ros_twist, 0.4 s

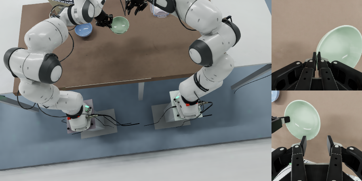R 499 -61 279, -1 34 -94, 9 -94 -34, 44. L 498 96 176, 5 -36 -93, 5 -93 36, 6. Camera -277 -12 1137, 29 -2 -96, -11 -99 -1

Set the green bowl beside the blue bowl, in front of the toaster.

right_twist: {linear: {x: 0.001, y: -0.011, z: 0.032}, angular: {x: 0.00, y: 0.00, z: 0.00}}
right_gripper: {position: 0.044}
left_twist: {linear: {x: 0.002, y: 0.089, z: -0.005}, angular: {x: 0.00, y: 0.00, z: 0.00}}
left_gripper: {position: 0.000}
